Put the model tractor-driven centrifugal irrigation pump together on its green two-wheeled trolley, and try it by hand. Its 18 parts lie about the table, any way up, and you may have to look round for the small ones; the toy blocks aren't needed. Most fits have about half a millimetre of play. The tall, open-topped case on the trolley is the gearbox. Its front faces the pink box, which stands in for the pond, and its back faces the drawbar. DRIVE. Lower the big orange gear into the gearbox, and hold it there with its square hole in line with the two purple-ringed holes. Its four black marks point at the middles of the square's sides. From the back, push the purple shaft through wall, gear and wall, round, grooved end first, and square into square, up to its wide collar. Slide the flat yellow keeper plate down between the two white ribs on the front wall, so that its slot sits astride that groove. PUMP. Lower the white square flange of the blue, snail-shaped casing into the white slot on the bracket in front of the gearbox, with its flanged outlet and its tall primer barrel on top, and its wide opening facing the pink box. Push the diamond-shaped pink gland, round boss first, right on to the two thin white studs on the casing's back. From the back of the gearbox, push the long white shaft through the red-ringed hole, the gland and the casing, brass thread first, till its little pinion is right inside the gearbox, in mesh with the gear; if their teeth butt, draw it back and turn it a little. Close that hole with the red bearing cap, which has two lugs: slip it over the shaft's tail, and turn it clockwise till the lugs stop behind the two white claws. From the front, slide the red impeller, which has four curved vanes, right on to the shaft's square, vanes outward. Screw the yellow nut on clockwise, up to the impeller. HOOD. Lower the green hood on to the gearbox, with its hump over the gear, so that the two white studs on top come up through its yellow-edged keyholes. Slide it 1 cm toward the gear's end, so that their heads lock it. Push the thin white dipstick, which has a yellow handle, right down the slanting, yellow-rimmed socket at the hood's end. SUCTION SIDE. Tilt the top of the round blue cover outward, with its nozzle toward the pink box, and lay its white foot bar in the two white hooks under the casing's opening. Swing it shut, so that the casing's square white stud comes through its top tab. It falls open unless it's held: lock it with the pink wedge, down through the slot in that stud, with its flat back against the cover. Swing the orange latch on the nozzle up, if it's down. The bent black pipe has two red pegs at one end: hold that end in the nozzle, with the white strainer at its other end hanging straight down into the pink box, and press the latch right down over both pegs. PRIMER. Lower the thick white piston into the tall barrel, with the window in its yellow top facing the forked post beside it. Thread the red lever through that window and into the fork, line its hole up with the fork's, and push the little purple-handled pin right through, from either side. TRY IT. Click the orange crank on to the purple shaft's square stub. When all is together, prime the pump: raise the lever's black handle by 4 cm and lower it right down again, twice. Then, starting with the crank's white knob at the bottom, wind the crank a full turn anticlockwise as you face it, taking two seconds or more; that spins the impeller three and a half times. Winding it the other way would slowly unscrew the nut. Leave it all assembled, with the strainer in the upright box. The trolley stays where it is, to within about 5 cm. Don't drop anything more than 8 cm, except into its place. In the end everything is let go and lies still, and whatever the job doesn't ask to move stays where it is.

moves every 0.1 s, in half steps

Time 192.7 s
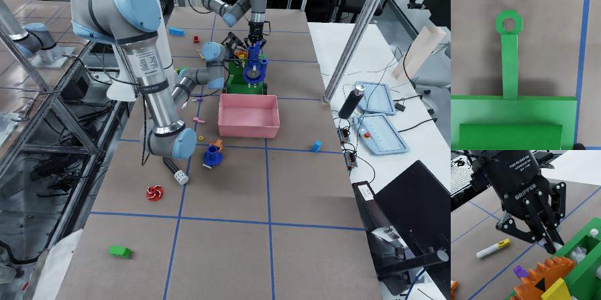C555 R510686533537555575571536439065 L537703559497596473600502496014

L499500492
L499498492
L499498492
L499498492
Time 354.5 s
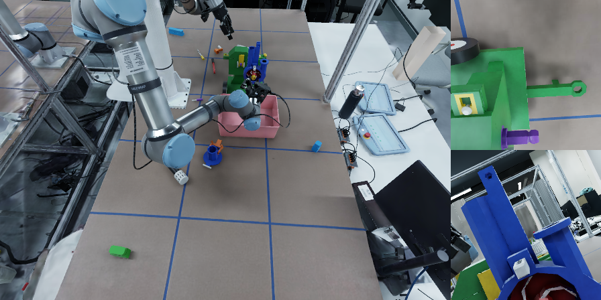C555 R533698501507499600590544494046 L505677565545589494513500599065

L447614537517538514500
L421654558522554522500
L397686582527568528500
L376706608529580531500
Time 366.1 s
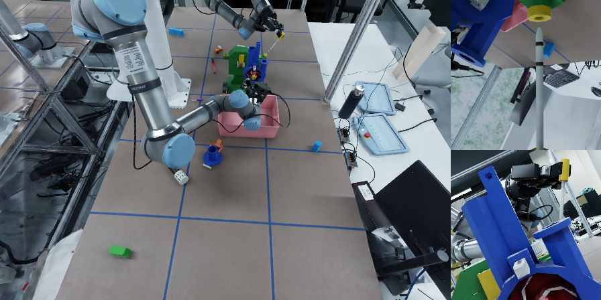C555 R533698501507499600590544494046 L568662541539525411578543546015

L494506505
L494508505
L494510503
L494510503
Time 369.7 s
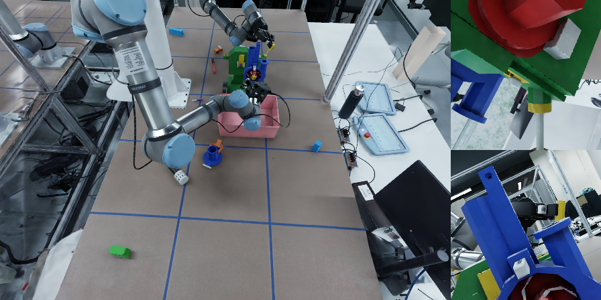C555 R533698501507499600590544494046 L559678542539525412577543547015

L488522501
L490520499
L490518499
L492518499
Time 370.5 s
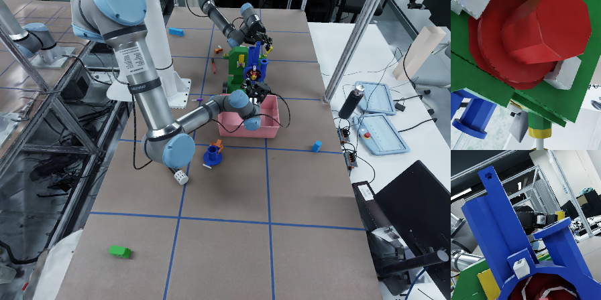C555 R533698501507499600590544494046 L556682542539525412577543546015

L496510500
L496510500
L496510500
L496508500
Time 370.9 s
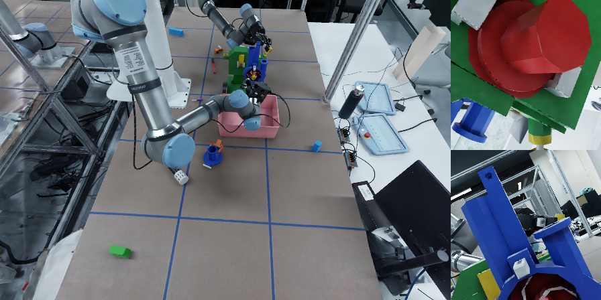C555 R533698501507499600590544494046 L556684542539525411578543546015

L496508500
L496508500
L496508500
L496508500
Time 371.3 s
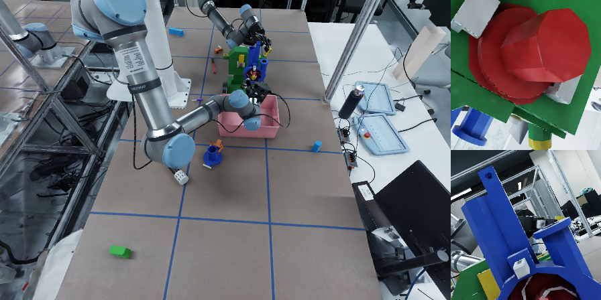C555 R533698501507499600590544494046 L555684542539525412577543547015

L496508500
L496508500
L496508500
L498506500
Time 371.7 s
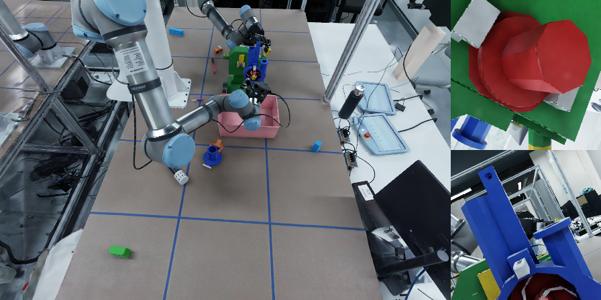C555 R533698501507499600590544494046 L555685543539525412577543547015

L498504500
L498504500
L498504500
L500504500
L500504500
L500504500
L500504498
L500504498
L500504498
L500504498
L500504498
L498504498
L498504498
L498504498502500502529
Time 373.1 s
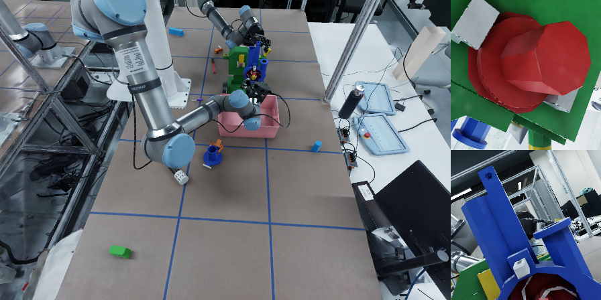C555 R533698501507499600590544494046 L555685543540525411578543546015

L498504498502500502529
L498504500502500502529
L498504500500500502529
L495494509500500500528
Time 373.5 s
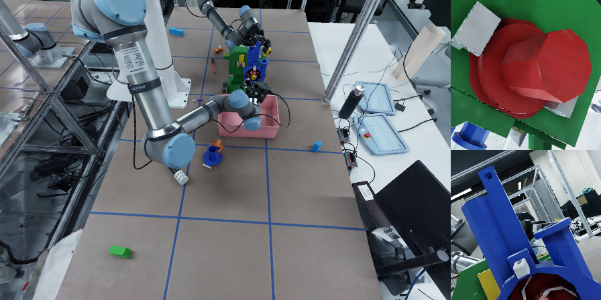C555 R533698501507499600590544494046 L554686543539526412577543547038

L496482517500500500513
L492474523
L491468529
L494472525
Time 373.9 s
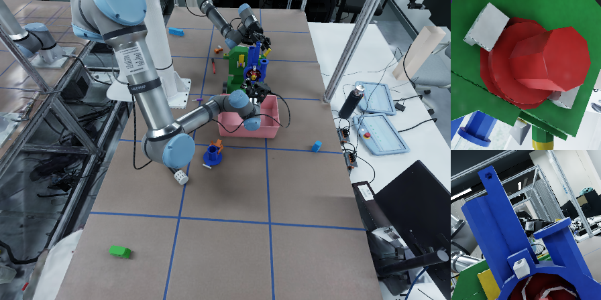C555 R533698501507499600590544494046 L553684545539525412577543547044

L496478518
L499486512
L501490508
L502494504
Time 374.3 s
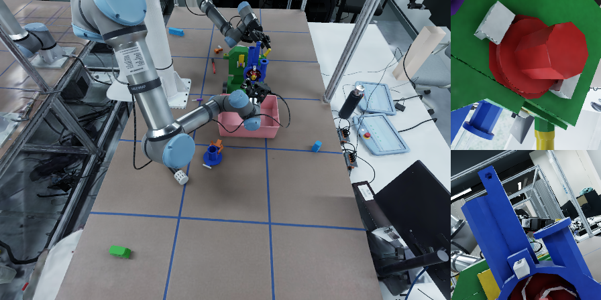C555 R533698501507499600590544494046 L552682546539526412577543547044

L504496504
L504496502
L502498502
hold
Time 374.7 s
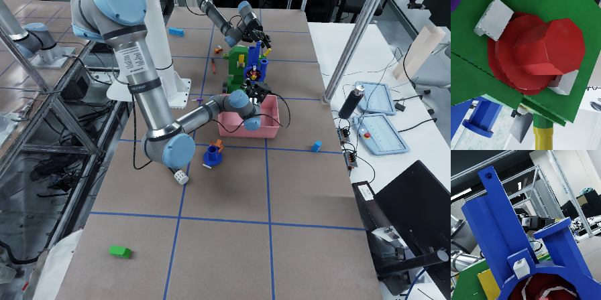C555 R533698501507499600590544494046 L553682547539526412577543547044

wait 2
R500500496
R495504488494502505500
R487508473489504509500
R478514456481508514500
R468516435476512518500
R454518416468516525500
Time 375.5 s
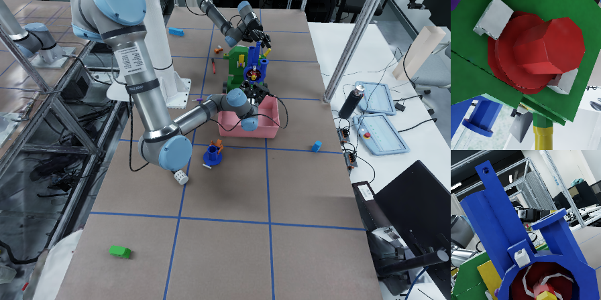C555 R531699496510506599587548488046 L553682547539526412577543547044

R440518397463520530500
R426516381459524534500
R411510366455526536500
R397504353454528541500
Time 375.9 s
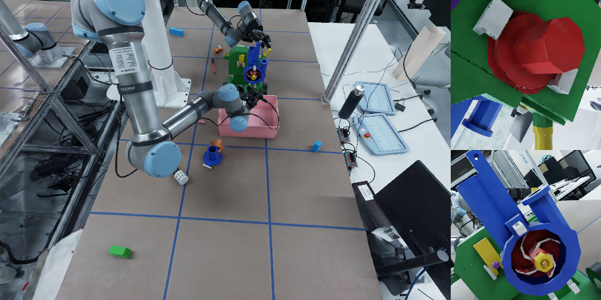C555 R523701483517524596578556472046 L553682547539525412577543547044

R383496345452528541500
R372486340452530543500
R366478340454530543500
R362470344456528540500
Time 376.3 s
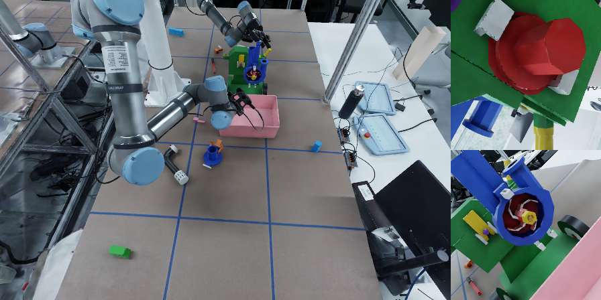C555 R508701464522546586563561452046 L553682547539525412577543547044

R363464352459528538500
R371460366463524534500
R382460383469522529500
R402464405474518525500
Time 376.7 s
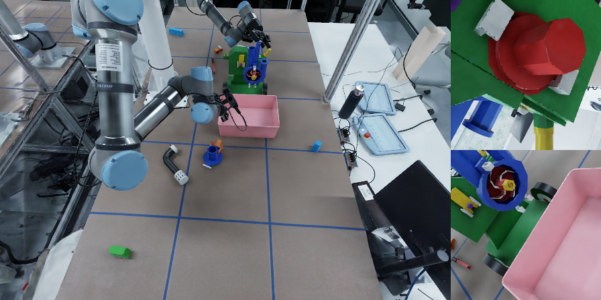C555 R493696448522562575548560436046 L553682547539525412577543547044

R427472431482514518500
R451482454489510511500
R471488473495506507500
R485494485
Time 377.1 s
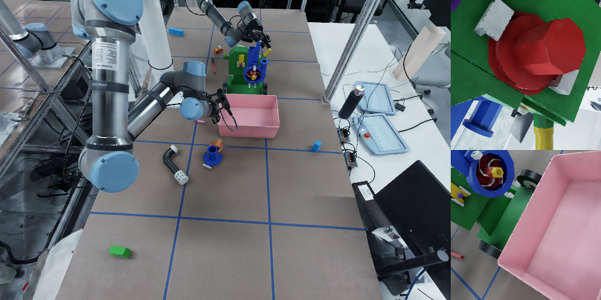C555 R486694441522568570542559431046 L553682547539525412577543547044

R493498493
R498498496
R498500498
hold
R498506502498500502500
R499526508495502509500
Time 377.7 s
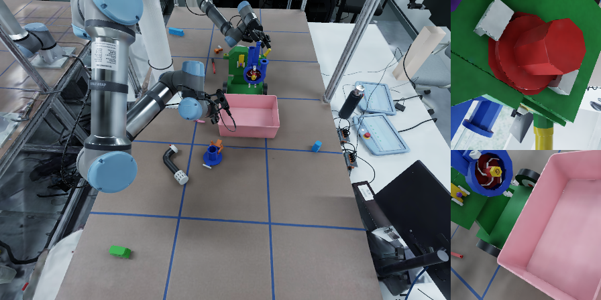C555 R485694441522568570541559430046 L553682547539525412577543547044

R496556517488506517500
R493592529481510528500
R482622542472514539500
R469644555462518546500
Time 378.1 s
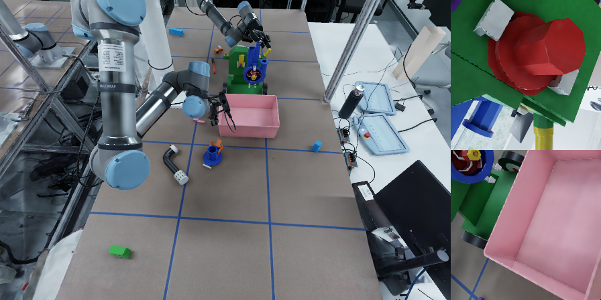C555 R484703443517575564532557425046 L553682547539526412577543547044

R452656569455522551500
R431656581447522555500
R412646591443522556500
R395626599439520554500
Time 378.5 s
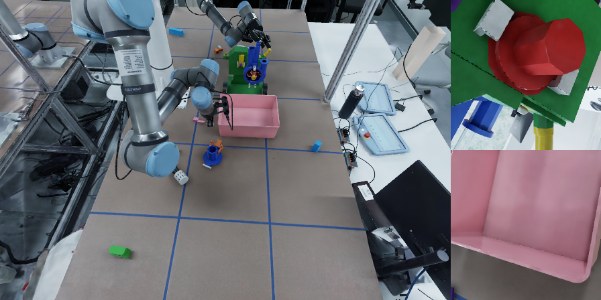C555 R479720451505587549515548413046 L553682547539526412577543547044

R381602602437518550500
R373574601436516544500
R372548595439512538500
R380526586445508531500
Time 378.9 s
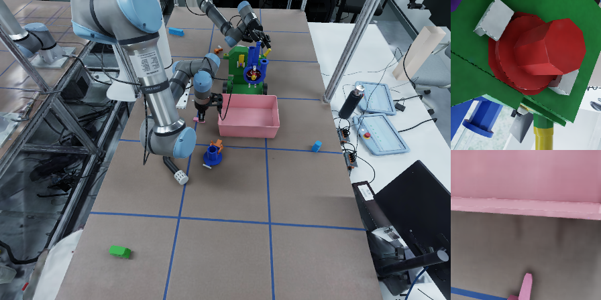C555 R463733464487597522499522402046 L553682547539526412577543547044

R396508572454506525500
R421500554466504517500
R449496537477502512500
R470496523487500507500
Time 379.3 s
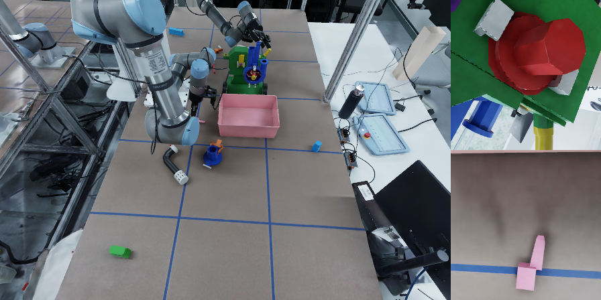C555 R453733470479598507496506400046 L553682547539526412577543547044

R485498513492500505500
R493500509
R497500506
R496500504
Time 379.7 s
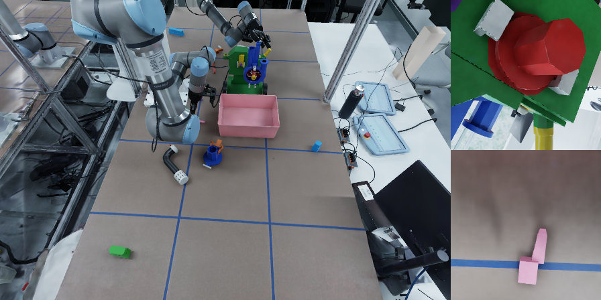C555 R451733471478597504496503400046 L553682547539526412577543547044

R498500504
hold
hold
hold
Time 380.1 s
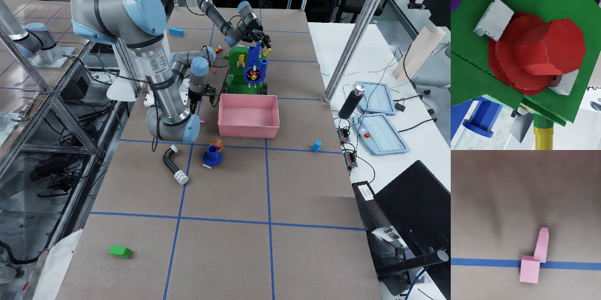C555 R451733472478597504496503400046 L553682547539526412577543547044

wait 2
R508512497499502494500
R524542498494508484500
R544578496491516473500
R560606492488524463500
R566616494488526457500
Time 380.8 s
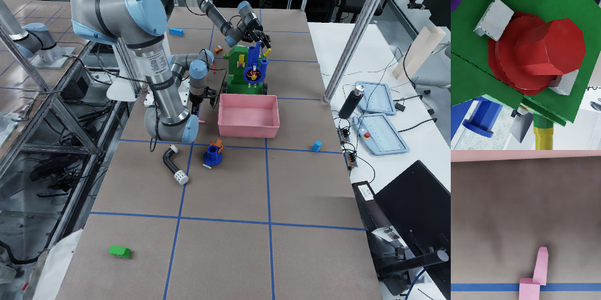C555 R455741472487599502491501400046 L553682547539526412577543547044

R560602494490524463500
R542572494493518473500
R526544496496512482500
R514524497497506490500
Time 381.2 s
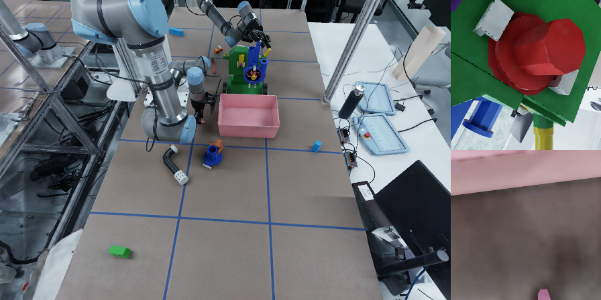C555 R461750471500600500483500402046 L553682547539526412577543547044

R506512497
R504506496
R502504498
hold
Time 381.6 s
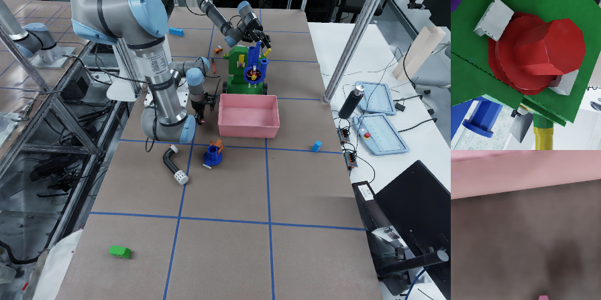C555 R462752471502600499482499402046 L553682547539526412577543547044

hold
hold
R500498498500500500460
R500498500500500500460
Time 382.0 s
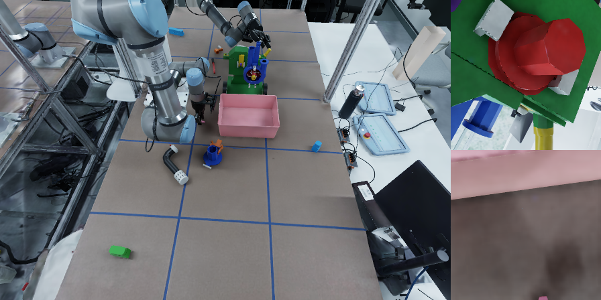C555 R462752471502600499482499402046 L553682547539526412577543547044

R500498500500500500460
hold
R500498500500500500465
R500498500500500500479
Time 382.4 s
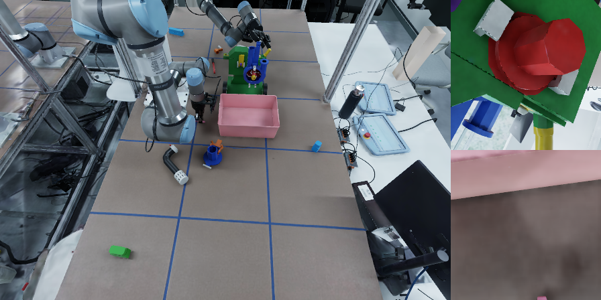C555 R462752471502600499482499402014 L553682547539526412577543547044

R500500500500500500487
R500500500500500500487
R500488500500500500487
R500476500
R500466500
R500458500
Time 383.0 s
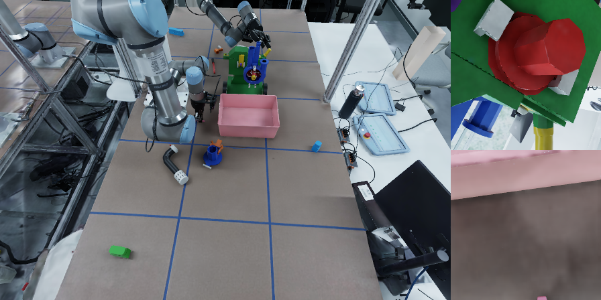C555 R462749471502600499482499402014 L553682547539526412577543547044

R502454500
R502462502
R502474502
R502484502
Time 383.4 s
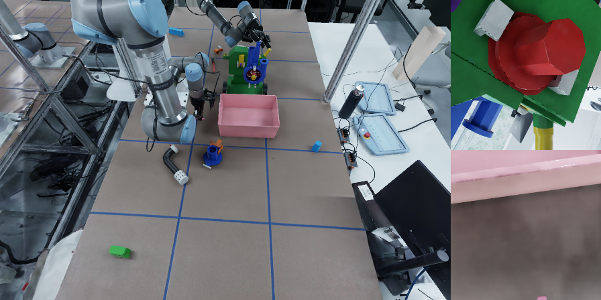C555 R461745471502600498482499402014 L553682547539526412577543547044

R502492502
R502496502
R502498502
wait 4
L514484497500498498500
L540454494500492498500
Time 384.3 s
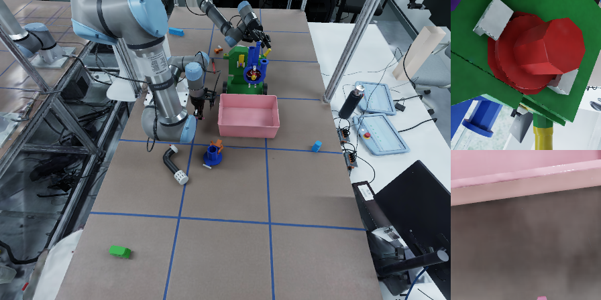C555 R462744471502600499482499402014 L553681547540526412577543547044

L554438493500490496500
L545442492500492496500
L534456495500494498500
L518474496
